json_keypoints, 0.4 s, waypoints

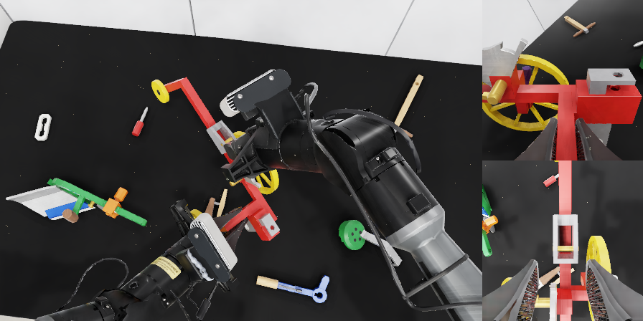R 351 12 229, 32 53 -78, 69 -69 -19, 34. L 264 13 142, 71 -57 -41, -70 -60 -39, 12. Camera 103 -8 800, 36 3 -93, 9 -100 0
{"right": {"points": [312.8, -51.8, 323.0, 332.3, 30.9, 234.1, 369.9, -6.7, 223.9]}, "left": {"points": [178.5, 81.4, 191.4, 253.0, 3.7, 136.1, 275.4, 22.9, 148.5]}}

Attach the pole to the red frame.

{"right": {"points": [303.3, -188.8, 333.5, 351.9, -120.6, 243.3, 375.9, -169.4, 236.0]}, "left": {"points": [247.1, 10.9, 170.5, 339.4, -55.9, 131.6, 350.4, -39.4, 134.3]}}
